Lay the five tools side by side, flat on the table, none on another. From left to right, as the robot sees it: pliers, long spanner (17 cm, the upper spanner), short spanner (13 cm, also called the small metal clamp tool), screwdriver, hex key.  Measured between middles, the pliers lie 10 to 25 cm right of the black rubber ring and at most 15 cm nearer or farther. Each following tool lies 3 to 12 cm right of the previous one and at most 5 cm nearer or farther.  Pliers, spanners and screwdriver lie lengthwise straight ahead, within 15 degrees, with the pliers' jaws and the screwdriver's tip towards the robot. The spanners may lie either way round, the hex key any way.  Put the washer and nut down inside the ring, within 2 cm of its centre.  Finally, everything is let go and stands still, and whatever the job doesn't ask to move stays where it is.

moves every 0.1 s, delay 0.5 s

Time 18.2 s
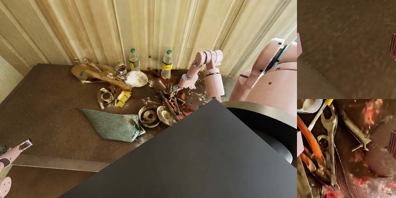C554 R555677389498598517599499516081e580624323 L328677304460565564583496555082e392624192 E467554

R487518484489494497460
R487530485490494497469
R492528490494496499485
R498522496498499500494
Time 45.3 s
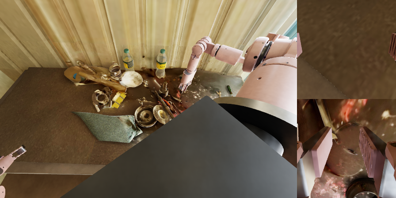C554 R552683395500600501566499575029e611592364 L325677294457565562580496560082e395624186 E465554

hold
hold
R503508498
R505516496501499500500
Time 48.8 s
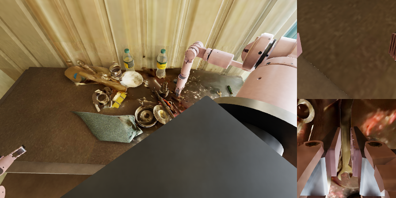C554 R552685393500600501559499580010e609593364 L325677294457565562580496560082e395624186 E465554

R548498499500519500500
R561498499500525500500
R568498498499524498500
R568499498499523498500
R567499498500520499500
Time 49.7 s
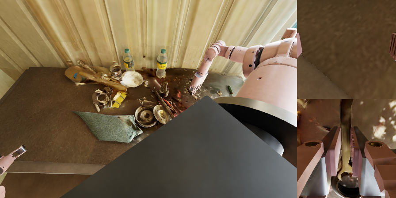C554 R582683393500600501588500547010e631581354 L325677295457565562580496560082e395624186 E465554

R563500499500514500500
R563501498500514500500
R563502498500514500500e500508485
R547517498500510500500e493517493
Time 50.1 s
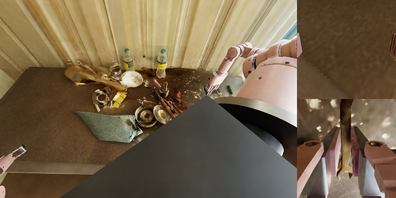C554 R611683393501600500597499524010e641579341 L325677295457565562580496560082e395624186 E465554

R530531500500507501500
R513531500500504501500
R502527500
R499516500
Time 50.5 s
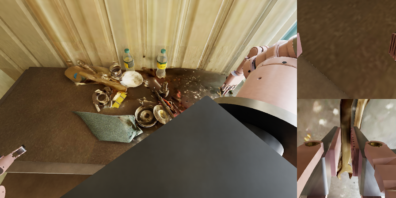C554 R641685392501600500600499502010e642583332 L325677295457565562580496560082e395624186 E465554

R499507500
R499503500
hold
hold
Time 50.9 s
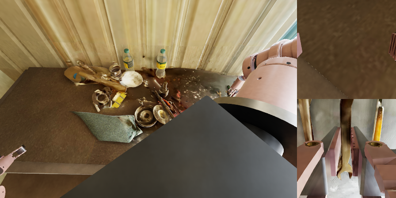C554 R646696393501600501600499498010e639588332 L325677295457565562580496560082e395624186 E465554

hold
R500499500500500500514
R500499500500500500513
R500500500500500500510
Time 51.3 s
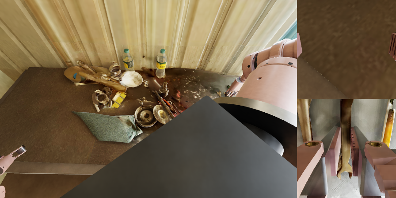C554 R646698393501600501600499498010e637590333 L325677295457565562580496560082e395624186 E465554

hold
hold
hold
hold
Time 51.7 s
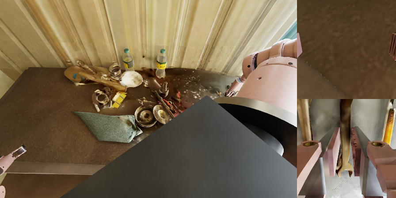C554 R646698393501600501600499498021e638590333 L325677295457565562580496560082e395624186 E465554

R500486500
R500471500
R485465498
R468463496
R452478495
R443494494e493513499
R438499494e488519503
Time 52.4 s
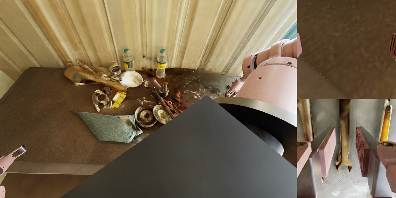C554 R646692392500600500600500497022e639588331 L325677295457565562580496560082e395624186 E465554

R435499496
R436499495
R437498495500498500500
R436498495500495500500
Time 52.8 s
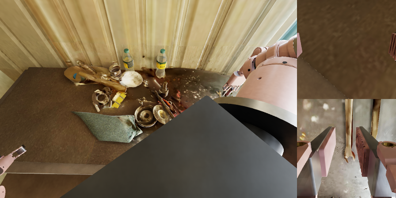C554 R624683390501600500600499497022e641586330 L325677294457565562580496560082e395624186 E465554

R436498496500492500500
R436497496501488501500
R435496496501485501500e468514528
R436496495500482500500e462514529
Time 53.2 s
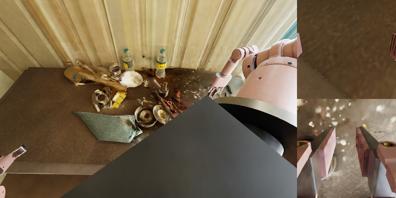C554 R601683387501600500600499497022e636591335 L325677295457565562580496560082e395624186 E465554

R434495496500480501500
R435495496501479501500
R434495495501478501500
R440504495500480501500
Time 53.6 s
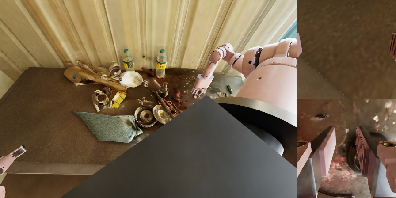C554 R574682385501600500599499513022e624596346 L325677295457565562580496560082e395624186 E465554

R446513496500482501500
R469521496500490500500
R489524498
R499515499
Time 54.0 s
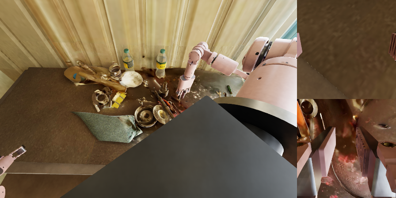C554 R544681382500600501588499547022e605602356 L325677294457565562580496560082e395624186 E465554

R501503500
hold
hold
R504509498
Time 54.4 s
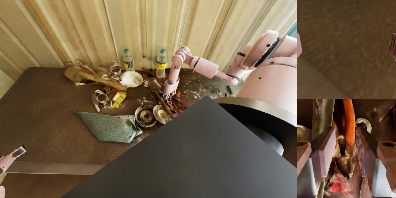C554 R532688381500600501582499557022e593606358 L324677294457565562580496560082e395624186 E465554

R508518496
R507516497
R502511498
R500507499
R500504499
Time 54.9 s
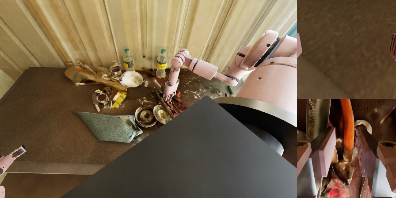C554 R533691381500600501582500557022e593607356 L325677294457565562580496560082e395624186 E465554

hold
hold
hold
hold
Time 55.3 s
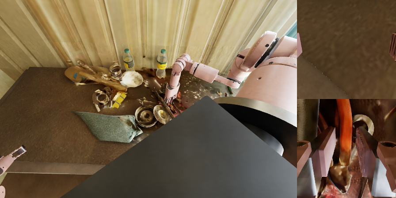C554 R535696380500600501582499557022e594608354 L325677294457565562580496560082e395624186 E465554

R500500500500499500478
R500500500500499500478
R500500501500500500487
R500500500500500500487
R500500500500500500487
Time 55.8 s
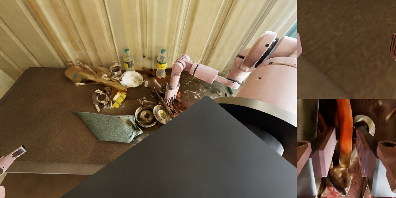C554 R535696380500600501582499557022e594608354 L325677294457565562580496560082e395624186 E465554

R505499497
R510499494
R511500494499503500490
R510499497500506500490
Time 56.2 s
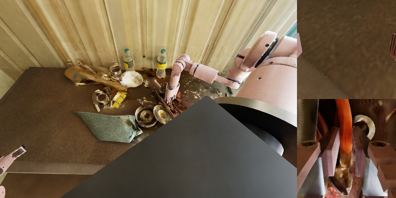C554 R535697380500600501582499558013e595608354 L325677294457565562580496560082e395624186 E465554

R507499500500507500490
R506500502500507500490
R505500503500508500490
R505500503500508500490
R505499502500509500490
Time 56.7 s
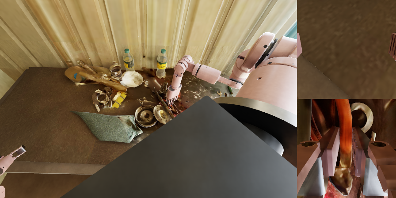C554 R538697378500600500584500554013e598608353 L325677294457565562580496560082e395624186 E465554

R506498502500510500490
R506483502500509500490
R506467502500508500490
R504467503500504500490
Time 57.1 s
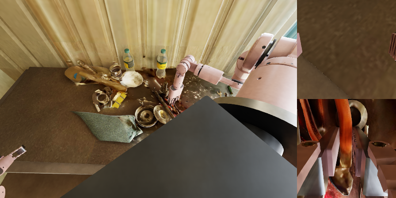C554 R541696379500600500590500543013e600608352 L325677294457565562580496560082e395624186 E465554

R503473502500502500490
R501485501
R500496501
hold
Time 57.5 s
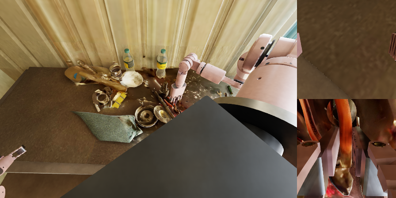C554 R544690379500600500595500531013e602607352 L325677294457565562580496560082e395624186 E465554

hold
R515499503500504500490
R529499506500507500490
R548499511501511499490
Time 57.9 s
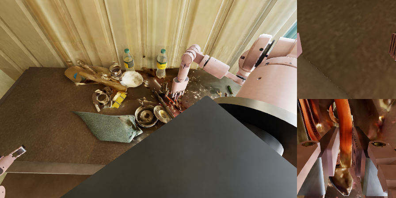C554 R544683380500600500596500529013e605604355 L325677294457565562580496560082e395624186 E465554

R561499513500515499490
R567499513500515499490
R567500513500514499490
R567500511500513499490
R566500510500512499490
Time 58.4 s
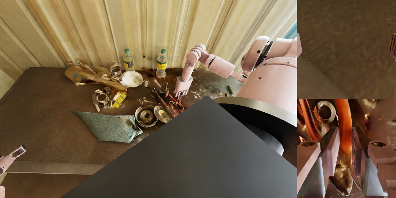C554 R555682383499600500598501519013e613601352 L324677294457565562580496560082e395624186 E465554

R566500509500510500490
R566500509500509500490
R566501509499509499490e511495482
R564503509499509500490e508496487
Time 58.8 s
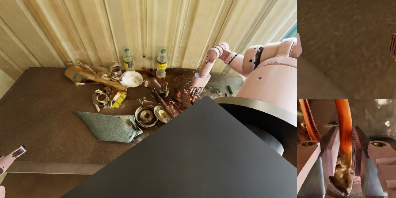C554 R583682389500600501600500499013e628595343 L325677294457565562580496560082e395624186 E465554

R548517506500508500490
R534530503500505500490
R516531501
R504527500
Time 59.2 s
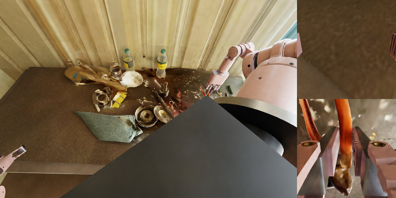C554 R611682393501600501599499486013e636591335 L325677294457565562580496560082e395624186 E465554

R498516501
R499507501
R500503500
hold
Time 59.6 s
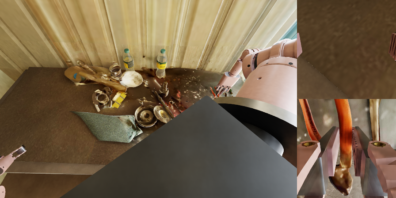C554 R627692395501600500597499478013e636592333 L325677295457565562580496560082e395624186 E465554

hold
hold
hold
R500500500500500500514
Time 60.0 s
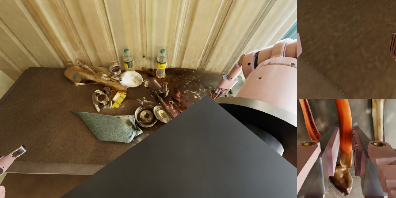C554 R626696395500600500598500478013e634594334 L325677294457565562580496560082e395624186 E465554

R500500500500500500511
R500499500500500500510
hold
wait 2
R500485500
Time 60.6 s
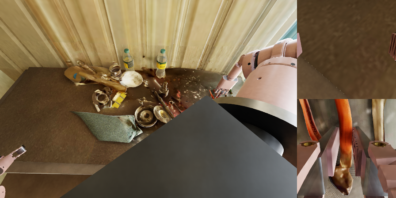C554 R626696395500600500598500478022e634595334 L325677294457565562580496560082e395624186 E465554

R500470500
R501467500
R501469500
R501483500
R501496500
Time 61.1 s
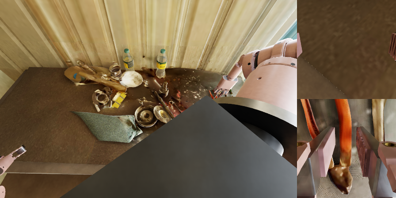C554 R626694395500600500597500478023e635593333 L325677294457565562580496560082e395624186 E465554

hold
hold
R486500498500500500524
R473500495500500500524
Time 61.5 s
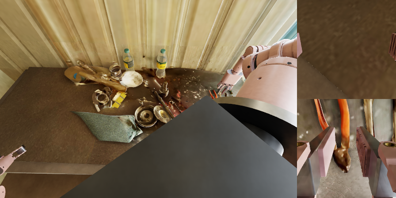C554 R626683395500600500598500478023e638589333 L325677294457565562580496560082e395624186 E465554

R457499491500500500516
R445499488
R439499489500497500500
R439499489501494500500
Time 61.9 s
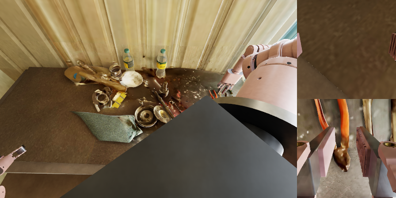C554 R625683395501600500597499477030e638590333 L325677295457565562580496560082e395624186 E465554

R438498491501486500500
R438498491500479500500
R443497495500474500500
R448497496500470500500
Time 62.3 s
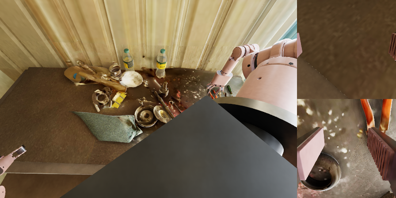C554 R603683390501600499598499478046e634593336 L325677294457565562580496560082e395624186 E465554

R455497498500469501500
R460498499500469501500
R463498499501469500500
R463498499501469500500
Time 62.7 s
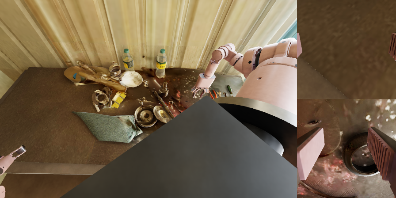C554 R577682386501600500600499505046e627595345 L325677294457565562580496560082e395624186 E465554

R463498499500469500500
R462498499500469500500
R465509499500473501500
R468520499500476501500
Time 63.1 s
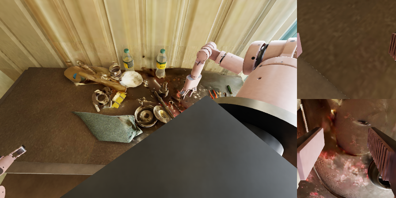C554 R559682384500600500586500551046e617596355 L325677294457565562580496560082e395624186 E465554

R482525498500487500500
R493525499
R500514498
R500503498
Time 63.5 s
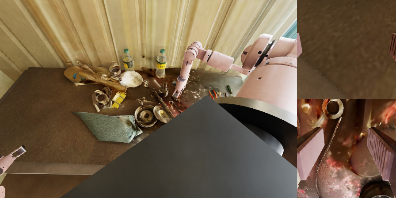C554 R544683384500600501554499584046e606598361 L324677294457565562580496560082e395624186 E465554

hold
hold
hold
R501509500
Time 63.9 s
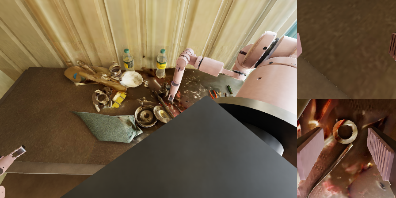C554 R540692384500600501545499589046e600602360 L324677294457565562580496560082e395624186 E465554

R502517501
R502515499
R500511499
R500507500
R500504500
hold
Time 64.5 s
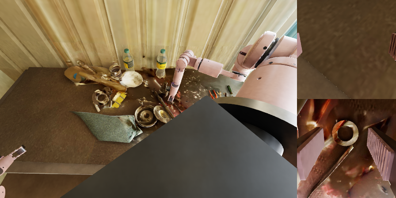C554 R540695384499600501544499590046e599603359 L324677294457565562580496560082e395624186 E465554

hold
hold
hold
R500500500499500500495
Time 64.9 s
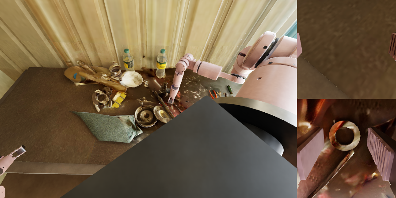C554 R540698384500600501544499590046e599604357 L324677294457565562580496560082e395624186 E465554

R500500500499500500495
R500500500500500500491
R499500499500500500491
R500500500500500500491
R500500499500500500491
R500500499500499500491
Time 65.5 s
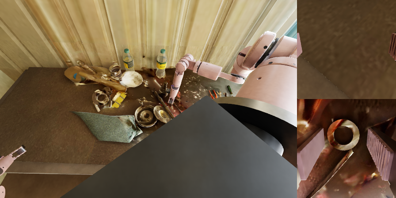C554 R541699384500600501544499590043e599604357 L325677294457565562580496560082e395624186 E465554

R499500499499499500491
R499499497499500500491
R500498499500500500491
R500500499500500500495
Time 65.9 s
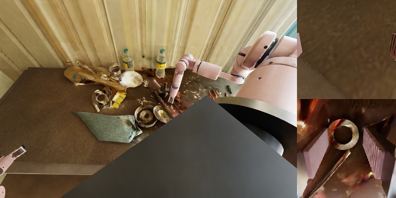C554 R541698385500600502545498589036e598604358 L325677294457565562580496560082e395624186 E465554

R500500499499500500495
R502488499499500500495
R504475500500500500505
R505471502
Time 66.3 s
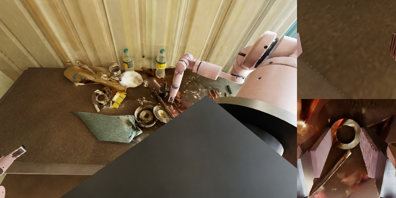C554 R540698385500600502544498590030e598604358 L324677294457565562580496560082e395624186 E465554

R506472501
R503485501
R501496501
hold
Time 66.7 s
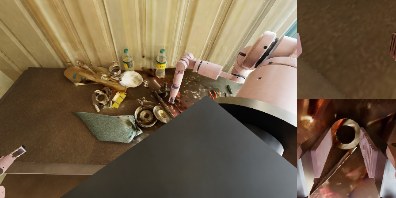C554 R541693384500600500544500590030e600603359 L324677294457565562580496560082e395624186 E465554

hold
R514499497500504500500
R528498493500507500500
R548496489500511500500
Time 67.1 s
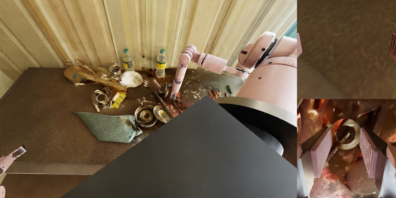C554 R542686384500600501544499590030e605599361 L324677294457565562580496560082e395624186 E465554

R560495487500515500500
R567495486499515499500
R567495485499515499500
R565496485500515498500
R564498484499515498500
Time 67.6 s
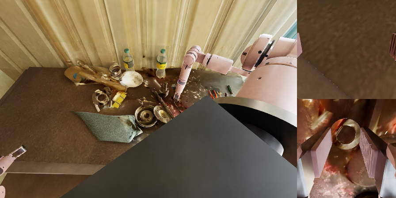C554 R552685382499600501553500585030e614594358 L324677294457565562580496560082e395624186 E465554

R543509489499510499500
R523519493500505499500
R508512498e500509488
R501503499e499507493
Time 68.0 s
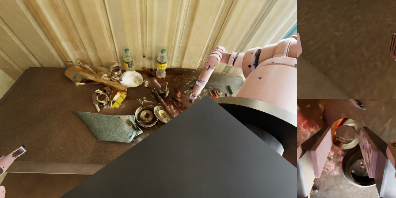C554 R580683377500600502571499570030e634583348 L325677295457565562580496560082e395624186 E465554

hold
hold
hold
hold
